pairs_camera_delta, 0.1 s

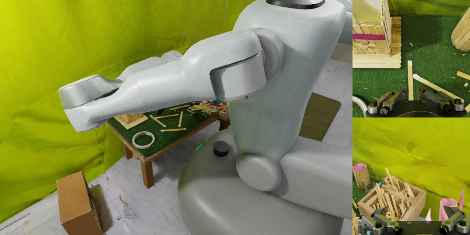R 326 -378 1114, -77 30 56, 30 -61 74, 97. L -81 -12 1038, -23 57 79, 74 -43 52, 16. Camera 687, 0 -78 -63

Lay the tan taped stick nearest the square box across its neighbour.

L: position x=-3 y=+6 z=+6 rotation rx=-0.1 ry=-0.3 rz=+0.3 grip=-1
